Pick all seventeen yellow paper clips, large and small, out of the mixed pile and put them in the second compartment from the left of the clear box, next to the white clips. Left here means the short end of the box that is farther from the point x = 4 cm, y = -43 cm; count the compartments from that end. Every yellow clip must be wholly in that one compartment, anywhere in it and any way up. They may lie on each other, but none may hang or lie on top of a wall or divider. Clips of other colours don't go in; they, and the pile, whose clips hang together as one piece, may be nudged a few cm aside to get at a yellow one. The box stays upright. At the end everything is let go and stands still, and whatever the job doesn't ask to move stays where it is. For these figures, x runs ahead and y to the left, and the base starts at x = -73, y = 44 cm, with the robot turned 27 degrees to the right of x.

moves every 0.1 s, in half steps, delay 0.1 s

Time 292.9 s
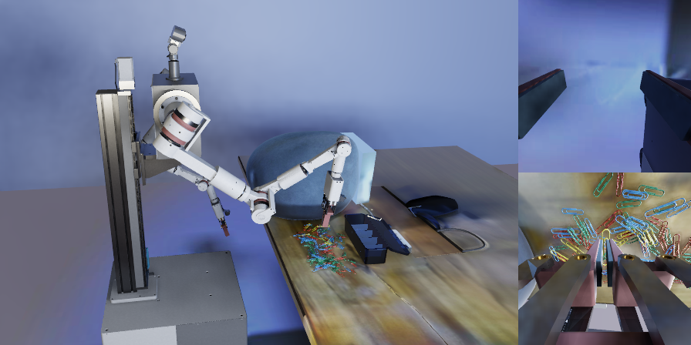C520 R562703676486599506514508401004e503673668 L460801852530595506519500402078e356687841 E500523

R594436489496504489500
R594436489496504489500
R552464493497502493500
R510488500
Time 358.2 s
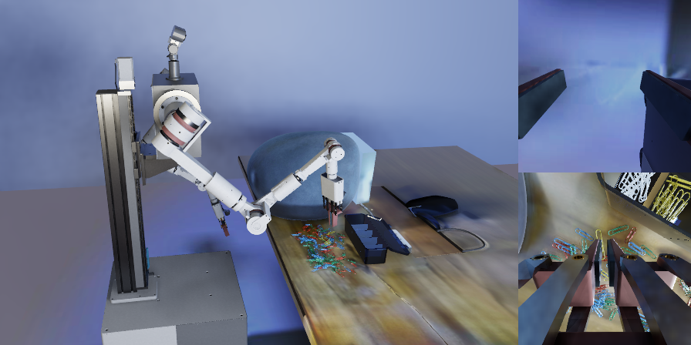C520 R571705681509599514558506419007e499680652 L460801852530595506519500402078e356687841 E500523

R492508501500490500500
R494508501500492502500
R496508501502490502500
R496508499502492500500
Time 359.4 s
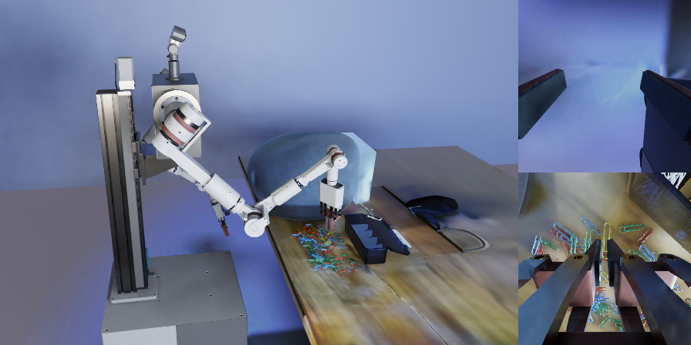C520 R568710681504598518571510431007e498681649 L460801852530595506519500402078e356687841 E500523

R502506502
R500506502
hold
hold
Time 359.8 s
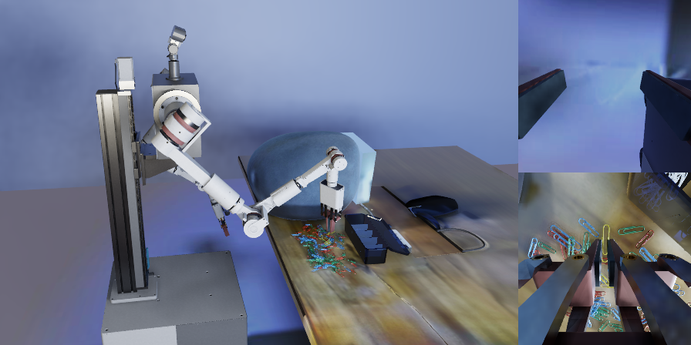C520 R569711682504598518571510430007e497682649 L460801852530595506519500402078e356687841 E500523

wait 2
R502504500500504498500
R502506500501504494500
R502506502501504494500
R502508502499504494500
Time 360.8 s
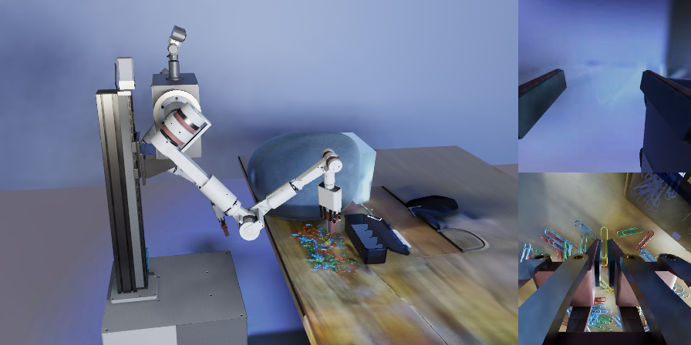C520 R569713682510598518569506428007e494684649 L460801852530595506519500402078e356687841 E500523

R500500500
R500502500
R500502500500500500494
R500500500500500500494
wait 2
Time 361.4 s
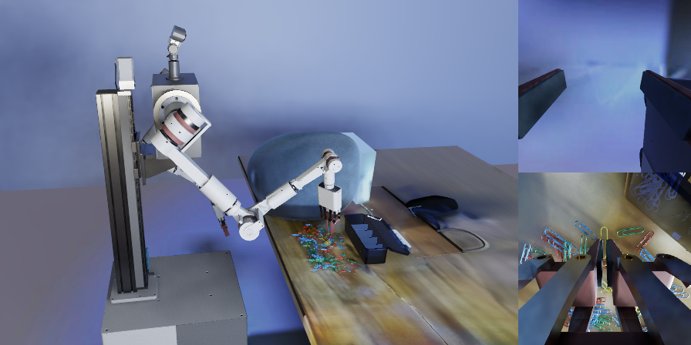C520 R569713682510598518569506428004e494684649 L460801852530595506519500402078e356687841 E500523

hold
R500478500
R500458500
R502470500
R502492500
hold
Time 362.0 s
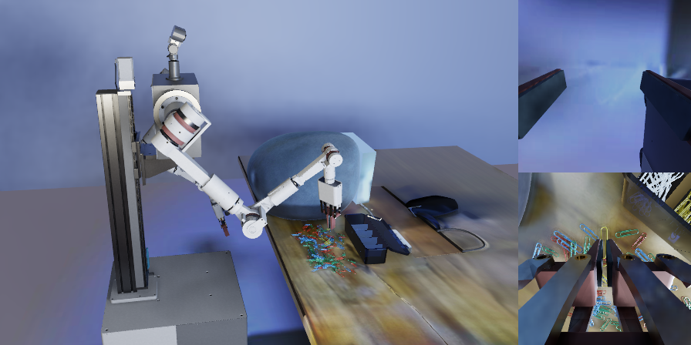C520 R570708682510598518569506428004e496683649 L460801852530595506519500402078e356687841 E500523

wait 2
R504504501500500498497
R508508501499500494497
R506510501497500493497
R506510501497500495497
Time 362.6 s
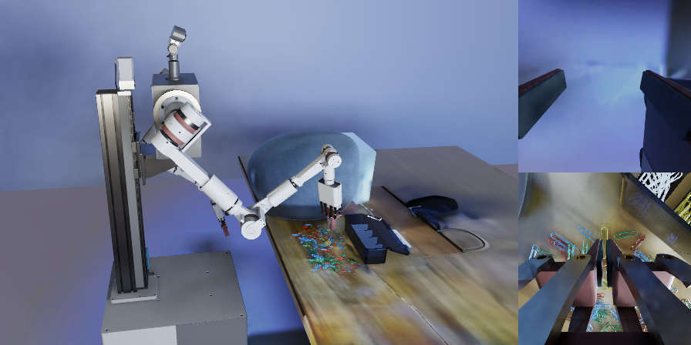C520 R570709682513598517569504428004e495683649 L460801852530595506519500402078e356687841 E500523

R506508501499500496497
R504506503499500496497
R502504502
R500504500
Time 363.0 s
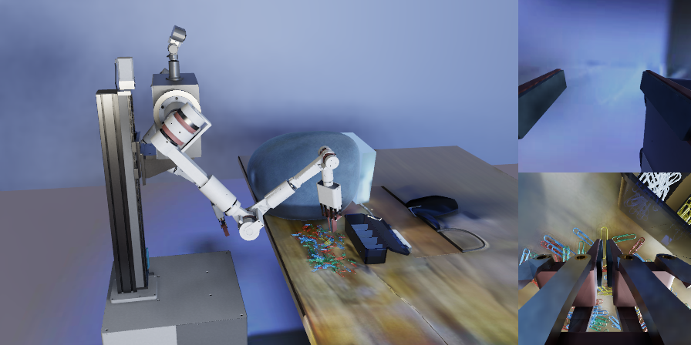C520 R572711682516597516569501428004e493685649 L460801852530595506519500402078e356687841 E500523

R500506498
R500508500
R500508500
R498504500
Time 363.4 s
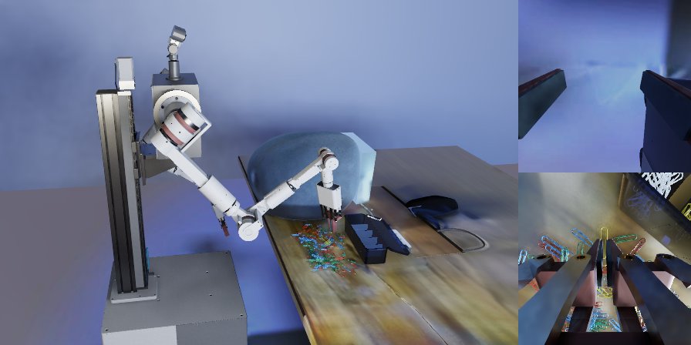C520 R572712682516597516569500428004e492685649 L460801852530595506519500402078e356687841 E500523

R498502500
R500504500
R502502500500500500514
R500500500500500500505
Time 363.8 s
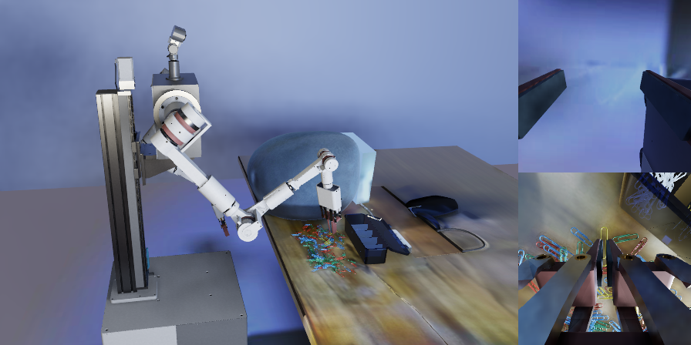C520 R572713682516597516569500428005e492686649 L460801852530595506519500402078e356687841 E500523

hold
hold
hold
hold
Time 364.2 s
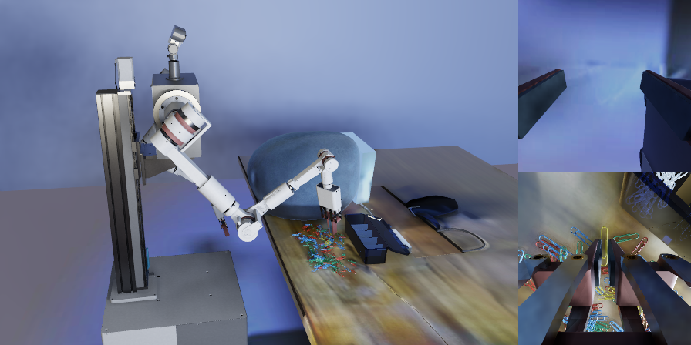C520 R572713682516597516569500428007e492685649 L460801852530595506519500402078e356687841 E500523

hold
R500492502498500502500
R499486504495500505500
R500490502
R502496500
hold
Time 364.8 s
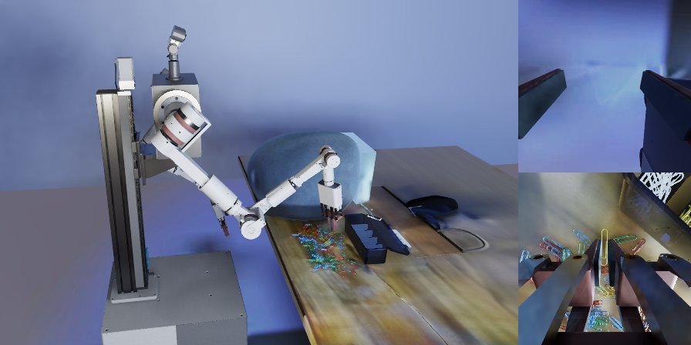C520 R572711683515598514569500428007e494684650 L460801852530595506519500402078e356687841 E500523

hold
R500498500500504500493
R498500500500506500493
R498502500500502500507
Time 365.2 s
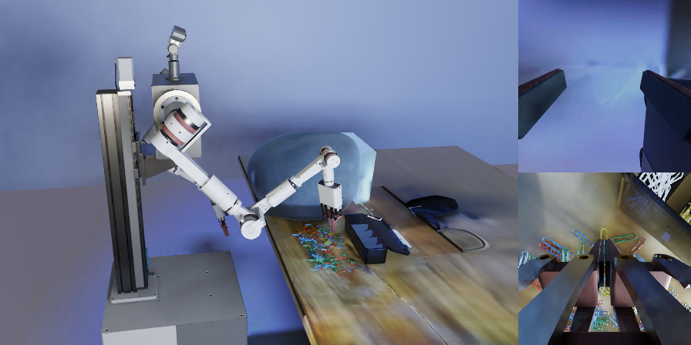C520 R572712683514598513568500427000e494684650 L460801852530595506519500402078e356687841 E500523

R498504500500500500507
R500504500500500500507
R500506498500502500505
R500508498
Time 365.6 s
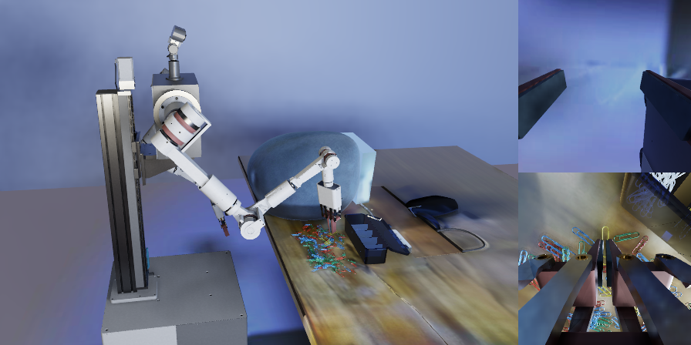C520 R571713683514598513568500426003e493684650 L460801852530595506519500402078e356687841 E500523

R498508500
hold
hold
hold
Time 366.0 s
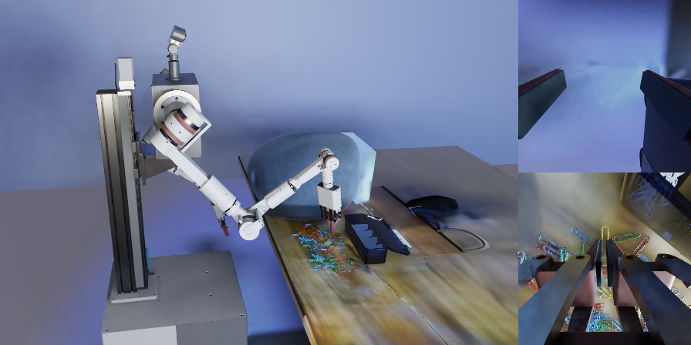C520 R571714683515598514568500426005e493685650 L460801852530595506519500402078e356687841 E500523

hold
R500500500500500500496
R500500500500500500495
hold
hold
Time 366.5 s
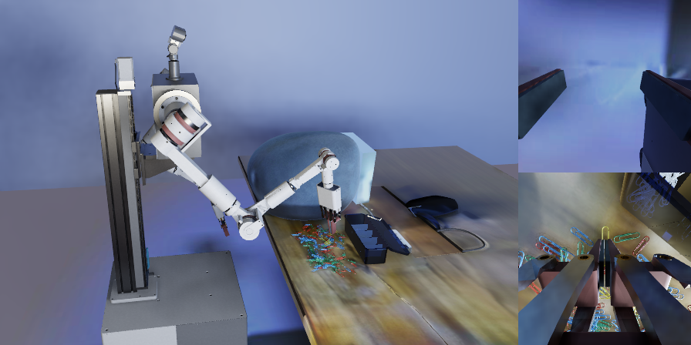C520 R571714683515598514568500426001e493685650 L460801852530595506519500402078e356687841 E500523

hold
R500480500
R500460500
R502472500
R504490501
hold
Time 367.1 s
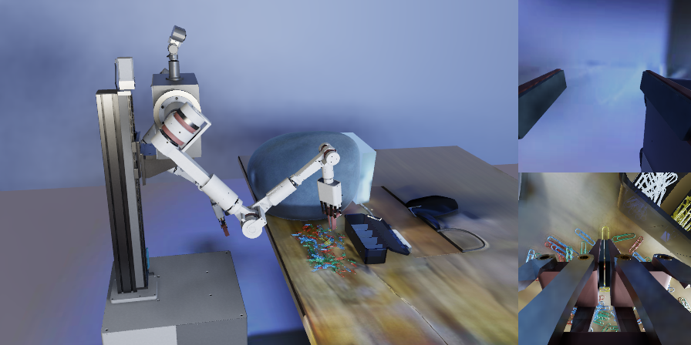C520 R571709683515598513568500426001e495683650 L460801852530595506519500402078e356687841 E500523

hold
R509466496500518502508
R518434491500534502500
R530424491500536500500
R537428488500536500500
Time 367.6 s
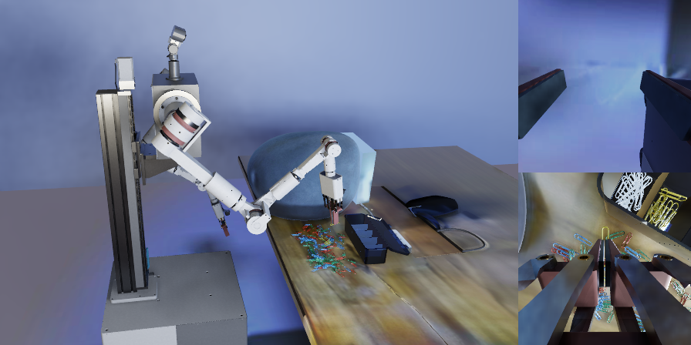C520 R573703681514598511557501418001e499680653 L460801852530595506519500402078e356687841 E500523

R550438481500536500500
R560452474498536500500
R535472486500520500500
R508490499
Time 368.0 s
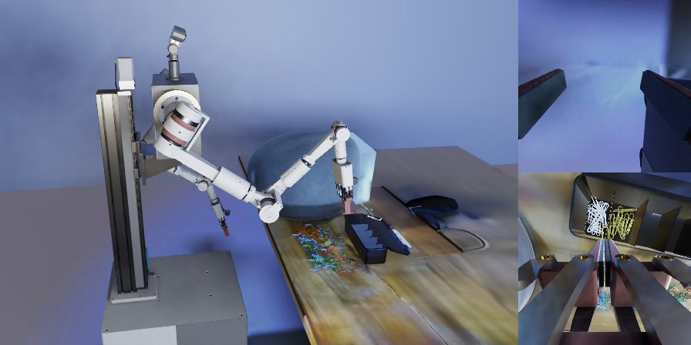C520 R582690677516599505531500405001e509671656 L460801852530595506519500402078e356687841 E500523

hold
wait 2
R509506496498506500500
R518512491498510500500
R520514491500510500500
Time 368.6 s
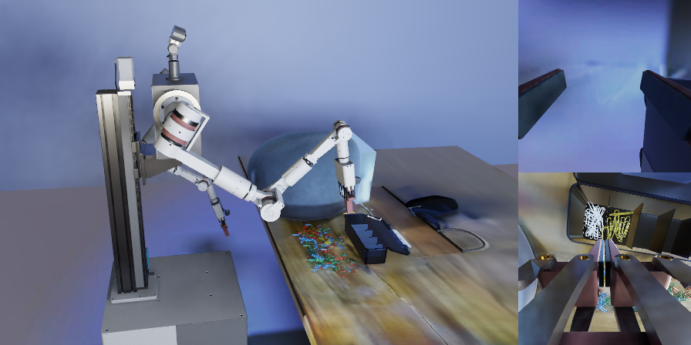C520 R584690676517599505528500404001e510669657 L460801852530595506519500402078e356687841 E500523

R520514491500512500500
R520514491500512500500
R520512489500510500500
R516508493500508500500
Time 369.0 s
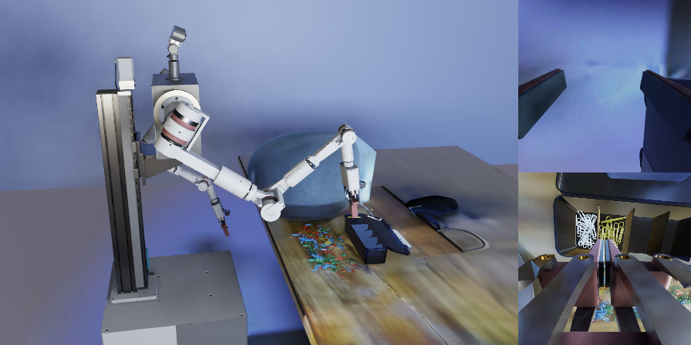C520 R589693674517598503519499402001e510669657 L460801852530595506519500402078e356687841 E500523

R509514496
R507524497500504500500
R507526497
R507526497500504502500
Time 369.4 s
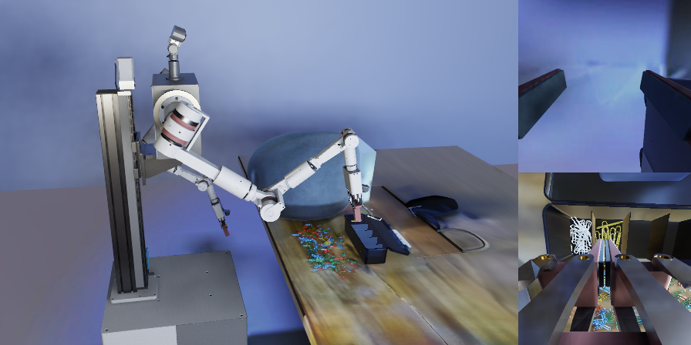C520 R592697673518598502515499401001e510669657 L460801852530595506519500402078e356687841 E500523

R507526495
R507524497500504500500
R505520497
R502522498
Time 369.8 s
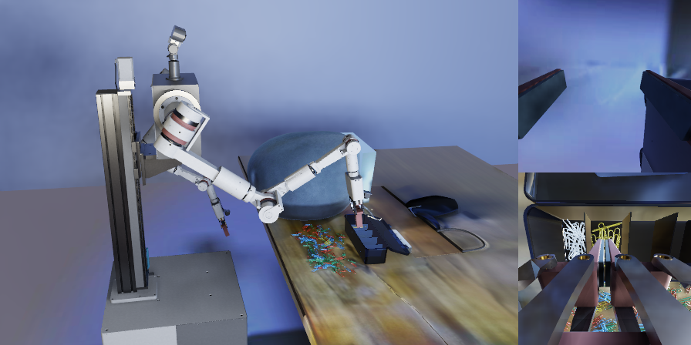C520 R593702672517598501512499401001e509670657 L460801852530595506519500402078e356687841 E500523

R500526500
R498524500
R498512500500500500514
R500502500500500500512
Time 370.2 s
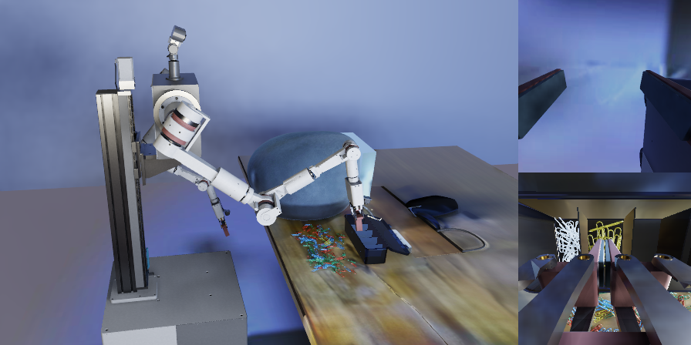C520 R594707672517598501512499401003e508672656 L460801852530595506519500402078e356687841 E500523

R500450500
R498402500500502500495
R492432501502508500495
R480478500504516503500
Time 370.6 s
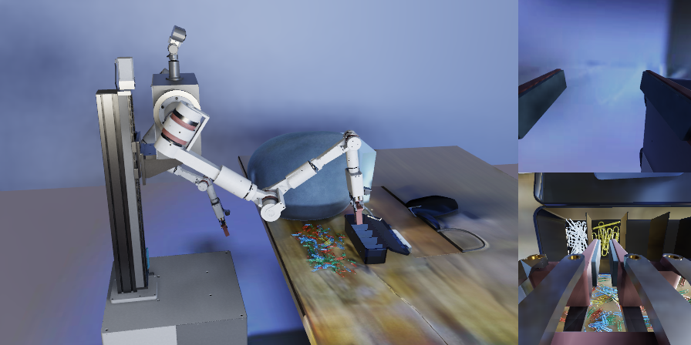C520 R593696672517599501510500401008e511669657 L460801852530595506519500402078e356687841 E500523

R474494499505518505500
R476494500505516505500
R476496500503516505500
R473498501503516505500
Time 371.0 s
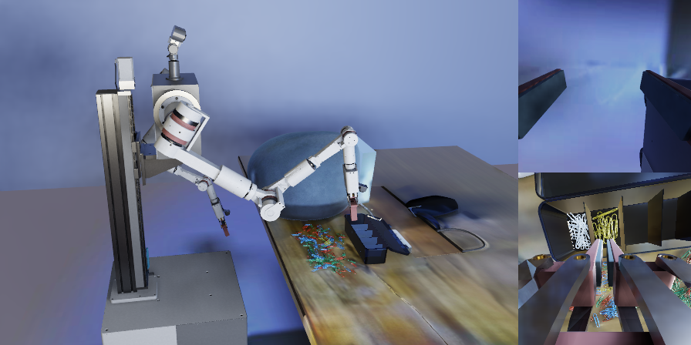C520 R587694672513599503497503400005e510669659 L460801852530595506519500402078e356687841 E500523

R473500501503518505500
R474500499503518505500
R474504499505516505500
R476508500505518505500
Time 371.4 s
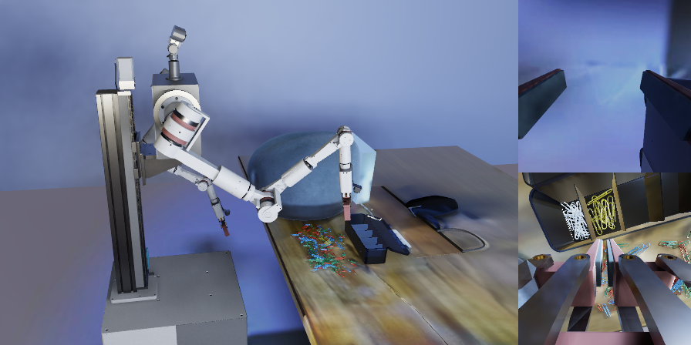C520 R581695672510599504483505402005e508670660 L460801852530595506519500402078e356687841 E500523

R476510500503518505500
R477510502504516503500
R479512502506516503500
R478516500505518505500
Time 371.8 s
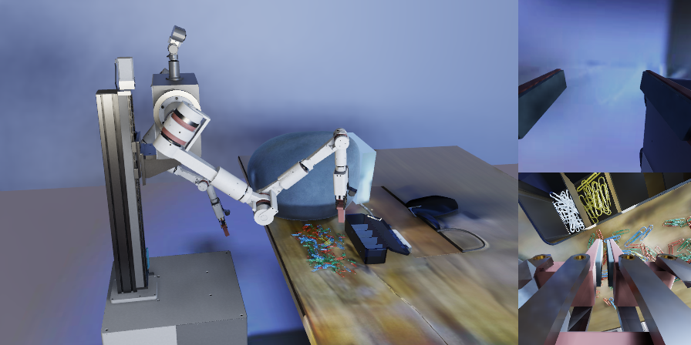C520 R576697672508600506470508405005e505673662 L460801852530595506519500402078e356687841 E500523

R478518500503520507500
R482516501503516505500
R484516501505516505500
R482516501505520507500
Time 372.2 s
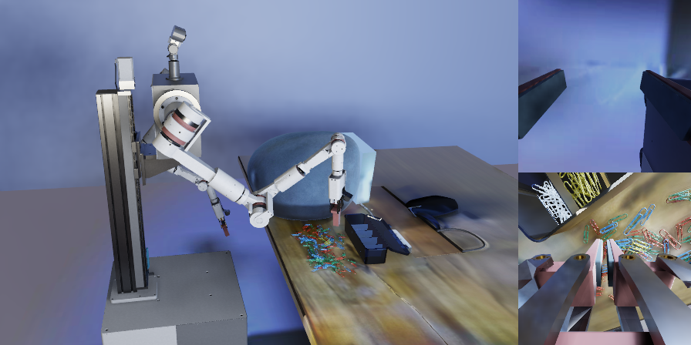C520 R572700672505600508457509410005e502675664 L460801852530595506519500402078e356687841 E500523

R482514501505520505500
R486510501504514503500
R488510500503514505500
R488512500503518505500
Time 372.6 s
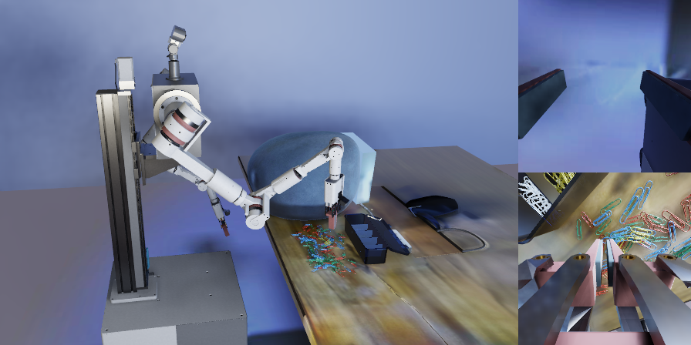C520 R569703672502599511445510417005e499677666 L460801852530595506519500402078e356687841 E500523

R487510502503518505500
R490508500503516505500
R494504501504508503500
R494504501504510503500
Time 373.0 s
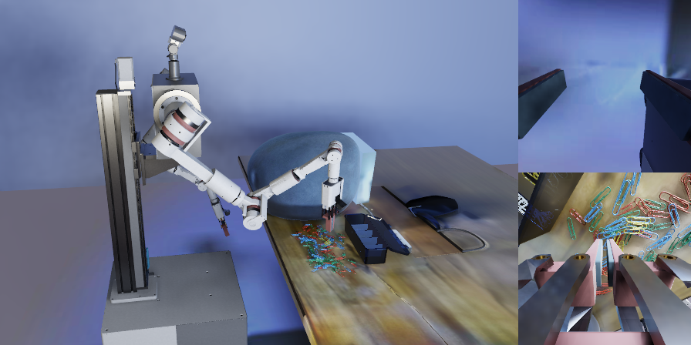C520 R566705672500599513435510425005e498678667 L460801852530595506519500402078e356687841 E500523

R492506501503516505500
R492506501503514505500
R494506501504514503500
R496504501504512503500
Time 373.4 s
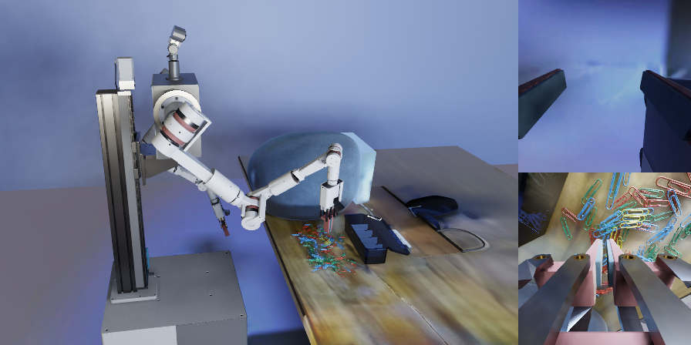C520 R565707672499599515427510432005e497678668 L460801852530595506519500402078e356687841 E500523

R494504499503512505500
R494506499503516505500
R496506501503518505500
R496506501503518505500
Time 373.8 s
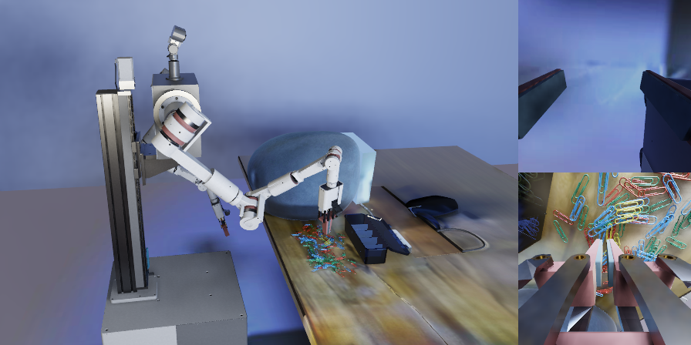C520 R563708672497598518419509441005e496678670 L460801852530595506519500402078e356687841 E500523

R498502500504510503500
R498504500e498506487
R500506500500498500500e497508483
R501508496
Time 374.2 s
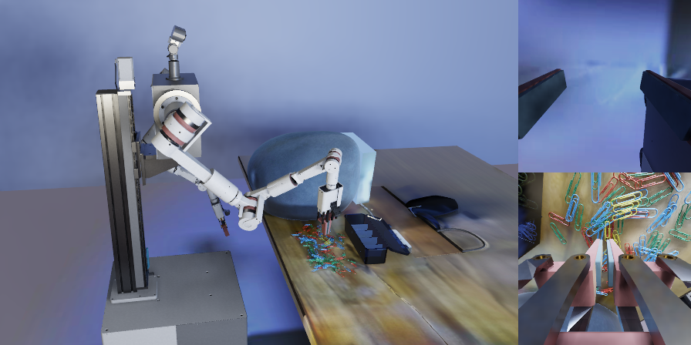C520 R563709673497598520416509447005e495678670 L460801852530595506519500402078e356687841 E500523

R500508498500498498500
R498506498
hold
hold
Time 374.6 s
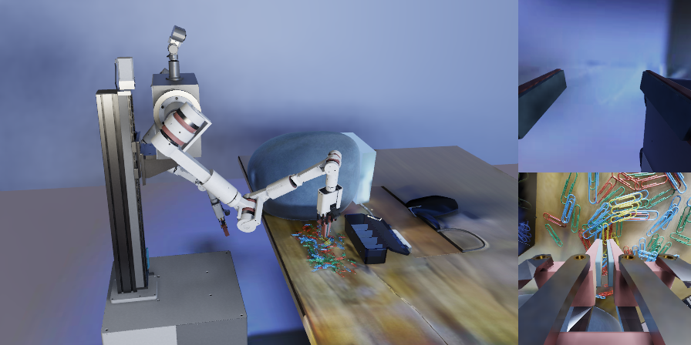C520 R562711672497598520416509446005e494680669 L460801852530595506519500402078e356687841 E500523

hold
hold
R502496498502496498495
R505496497503494496495
R505498495503498496507
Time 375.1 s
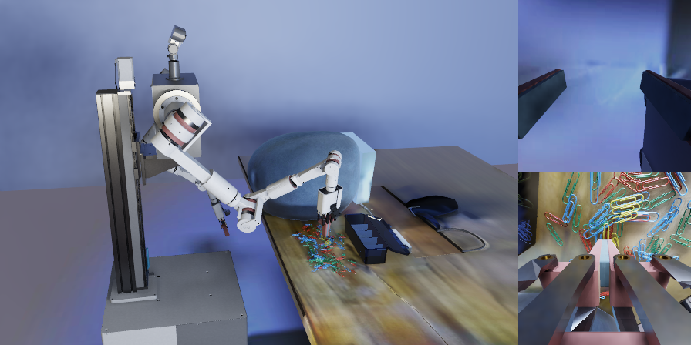C520 R563710672498598521417510445000e494680668 L460801852530595506519500402078e356687841 E500523

R503502496500500500507
R501506496500500500507
R500506498500500500505
R500508500
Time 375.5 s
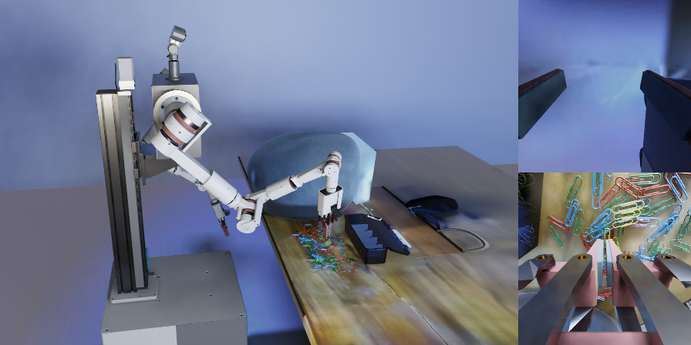C520 R563711671499598522418511444003e494680667 L460801852530595506519500402078e356687841 E500523

R500508500
hold
hold
hold
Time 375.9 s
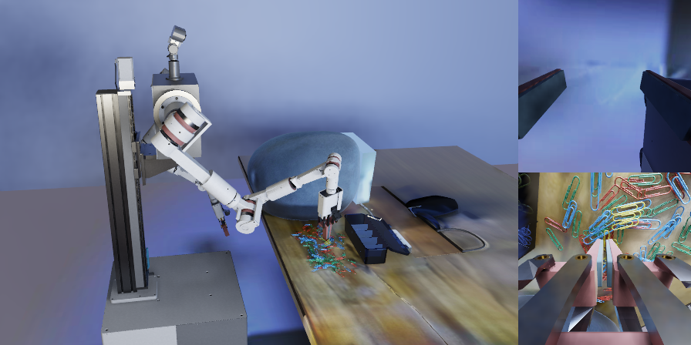C520 R563712671499598521418511444004e494680667 L460801852530595506519500402078e356687841 E500523

hold
R500492500
R498486498
R498492498
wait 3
R500502500
R500506502
R500508502
R500506502
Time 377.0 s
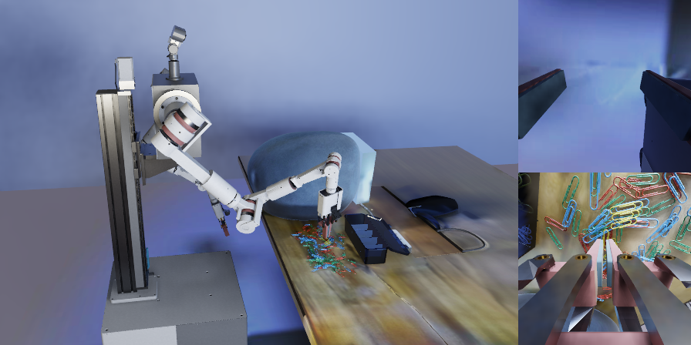C520 R563712671499598521418511444004e494680667 L460801852530595506519500402078e356687841 E500523

hold
hold
hold
hold
R502500500
R502500498
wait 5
R500502500
R500502500502500502496
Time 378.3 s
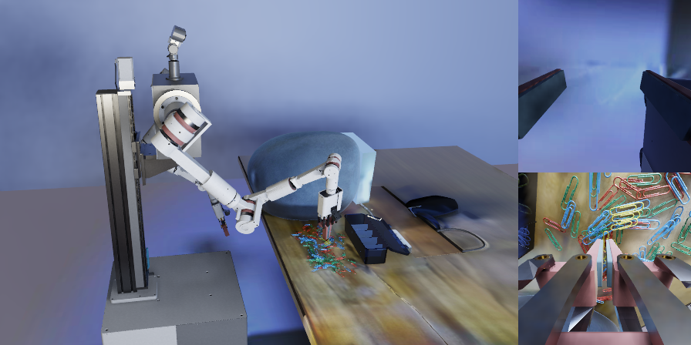C520 R563712671499598521418511444004e493680667 L460801852530595506519500402078e356687841 E500523

hold
hold
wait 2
R500478500
R500456500
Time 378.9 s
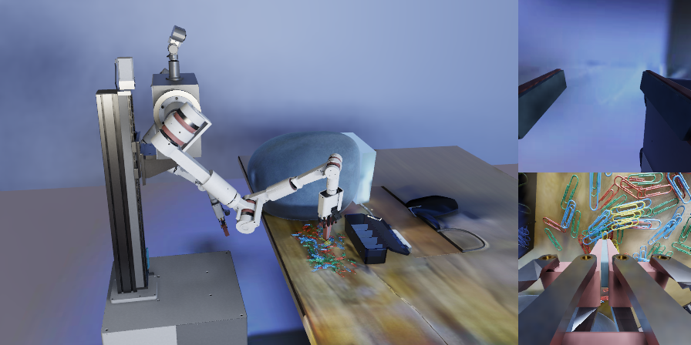C520 R563712671498598522418511444000e494680667 L460801852530595506519500402078e356687841 E500523

R504470501
R504492501
hold
hold
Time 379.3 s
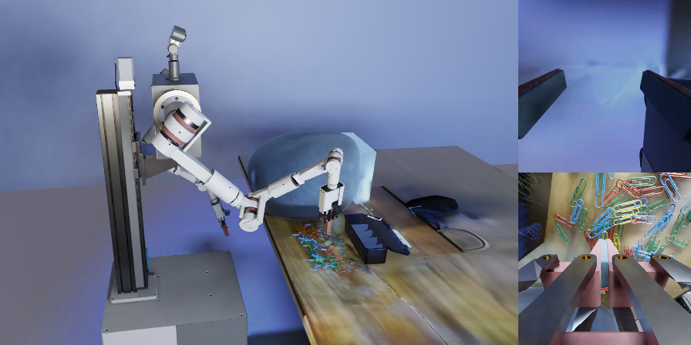C520 R564707671498597522418511444000e497678667 L460801852530595506519500402078e356687841 E500523

R522478500494490499500
R546458502489480496500
R555450502487478496500
R557450502487478496500
R559452501487478496500
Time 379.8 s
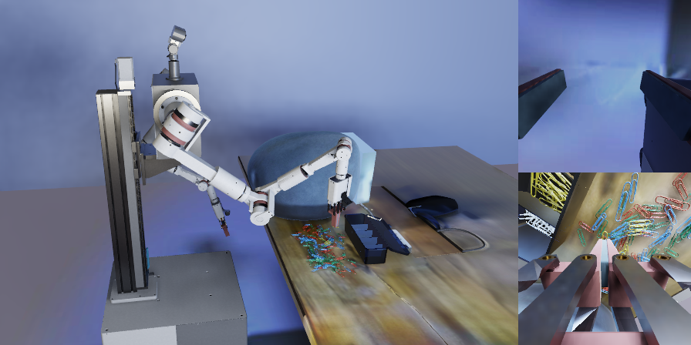C520 R572699671497599514427508433000e505671666 L460801852530595506518500402078e356687841 E500523

R559454501486478497500
R532472502494488499500
R508490501
hold
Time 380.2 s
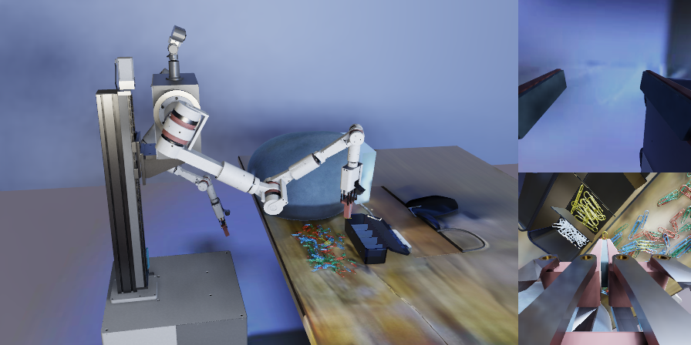C520 R582692672498600507435504424000e514663665 L460801852530595506519500402078e356687841 E500523

hold
R512504500498496500500
R523506498496492499500
R524506500494492499500
R526508501494492499500
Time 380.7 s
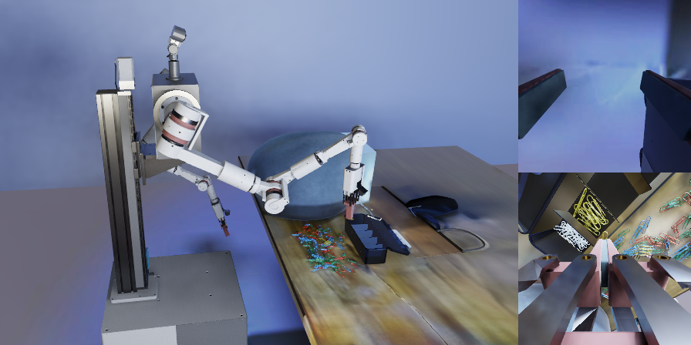C520 R584694672498600505438503421000e515661665 L460801852530595506519500402078e356687841 E500523

R526508501496492499500
R525506498496492499500
R516504499496494499500
R508512499
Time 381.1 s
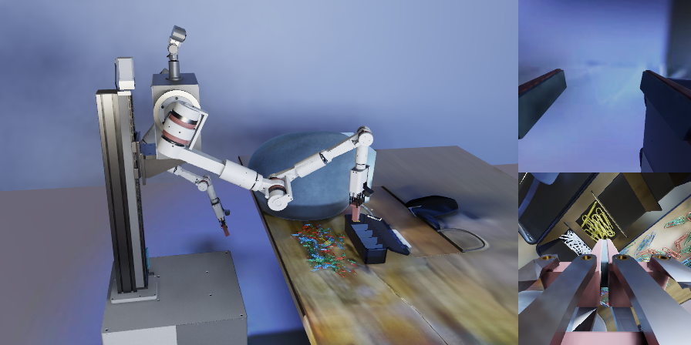C520 R590695672499600501443500418000e517659664 L460801852530595506519500402078e356687841 E500523

R506522501
R504526501
R502528500500498500500
R504528501
